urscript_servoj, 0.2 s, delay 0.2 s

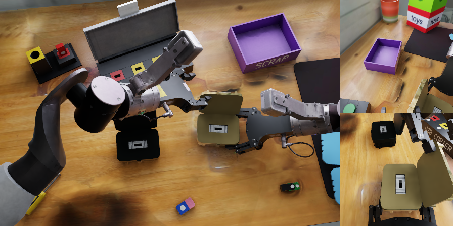R joints 31 58 -60 -85 35 -5 52, 377 -141 16, 9 83 -54, 99 -10 0, 62. L joints -34 28 50 -100 -33 48 -18, 452 -59 95, 36 -70 -61, -88 -47 1, 56. Camera 125 14 812, 36 -2 -93, -5 -100 0
servoj([0.5435, 1.0160, -1.0397, -1.4908, 0.6168, -0.0909, 0.8996]) # right
rq_move(31) # right
servoj([-0.5921, 0.4803, 0.8646, -1.7451, -0.5733, 0.8404, -0.3124]) # left
rq_move(54) # left

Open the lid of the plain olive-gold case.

servoj([0.5435, 1.0160, -1.0398, -1.4913, 0.6160, -0.0912, 0.9004]) # right
rq_move(86) # right
servoj([-0.5329, 0.5899, 0.7980, -1.8957, -0.6164, 0.8838, -0.3039]) # left
rq_move(124) # left
